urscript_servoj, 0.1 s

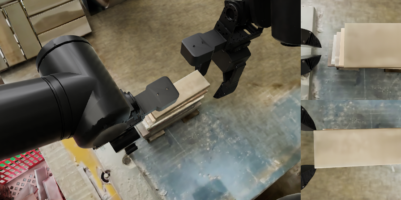R joints 49 -120 -44 -121 -42 40 57, 395 -247 60, -6 18 -98, 100 6 -5, 62. L joints -122 14 -118 -110 107 57 6, 381 -7 39, 17 -11 -98, -98 -7 -16, 13. Camera 158 46 670, 40 -21 -89, -47 -88 0
servoj([0.8558, -2.0891, -0.7754, -2.1111, -0.7270, 0.6915, 0.9980]) # right
rq_move(88) # right
servoj([-2.1303, 0.2364, -2.0544, -1.9209, 1.8591, 0.9912, 0.1087]) # left
rq_move(219) # left

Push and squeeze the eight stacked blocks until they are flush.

servoj([0.9427, -2.3096, -0.7772, -1.9948, -0.7575, 0.7481, 1.0657]) # right
rq_move(200) # right
servoj([-2.0887, 0.1375, -2.0059, -1.8353, 1.9393, 1.1194, 0.2243]) # left
